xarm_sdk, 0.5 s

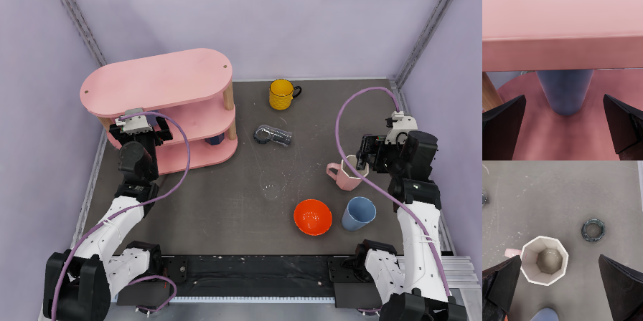R 281 -335 205, 86 2 -51, 1 -100 -2, 88. L 362 312 270, 97 21 9, 21 -98 -1, 88. Camera -165 10 960, 49 4 -87, 1 -100 -4
right.set_servo_cartesian([280.9, -335.2, 204.9, -177.2, -59.1, -1.9])
right.set_gripper_position(844)
left.set_servo_cartesian([361.7, 311.8, 270.0, -3.7, -84.7, -164.2])
left.set_gripper_position(836)

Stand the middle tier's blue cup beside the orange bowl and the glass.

right.set_servo_cartesian([281.1, -335.2, 204.9, -177.3, -59.2, -1.9])
right.set_gripper_position(850)
left.set_servo_cartesian([373.6, 312.8, 263.8, -2.9, -84.7, -164.8])
left.set_gripper_position(850)
